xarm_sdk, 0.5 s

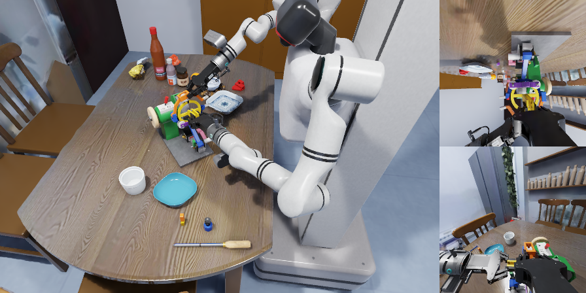R 395 -82 239, 63 60 -50, 64 -76 -11, 24. L 365 -30 183, 63 -75 -19, 77 64 1, 18. Camera 158 725 807, 11 -70 -71, -99 -15 -1
right.set_servo_cartesian([395.0, -82.5, 239.3, -167.8, -59.4, 29.2])
right.set_gripper_position(315)
left.set_servo_cartesian([364.6, -29.9, 183.0, 178.2, 78.9, 128.2])
left.set_gripper_position(237)

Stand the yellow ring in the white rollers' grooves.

right.set_servo_cartesian([391.3, -83.9, 234.7, -165.4, -62.6, 26.8])
right.set_gripper_position(0)
left.set_servo_cartesian([364.7, -29.7, 183.0, 178.2, 78.9, 128.2])
left.set_gripper_position(0)
